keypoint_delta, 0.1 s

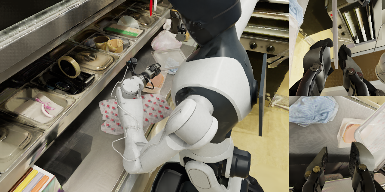R 210 629 1147, -12 94 -32, 0 -33 -95, 34. L 71 664 922, 59 1 81, 31 -93 -21, 9. Camera 843, 0 69 72, 100 0 0

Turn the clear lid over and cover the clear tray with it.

R506502509500501499493495492 L502494497497513503494491505
